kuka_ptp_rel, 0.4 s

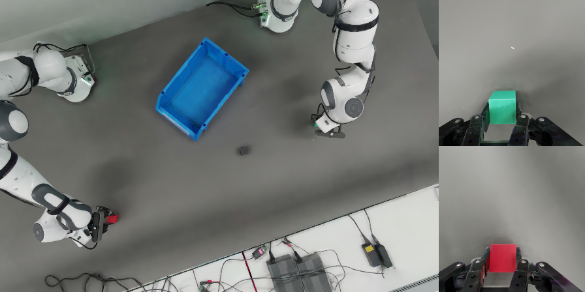R joints -19 38 11 -108 33 148 -103, 656 -545 24, 17 40 -90, 92 -40 0, 35. L joints 3 25 0 -129 0 153 28, 538 541 25, 0 0 -100, -43 -90 0, 35. Camera 563 22 1403, -5 2 -100, 32 95 0

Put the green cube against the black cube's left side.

R: PTP_REL {A1 3.89, A2 -3.97, A3 0.28, A4 -2.20, A5 -0.20, A6 -0.37, A7 3.61}
R: GRIP(0.2)
L: PTP_REL {A1 -1.06, A2 -4.34, A3 -1.49, A4 -0.34, A5 1.59, A6 -3.89, A7 1.92}
L: GRIP(0.3)
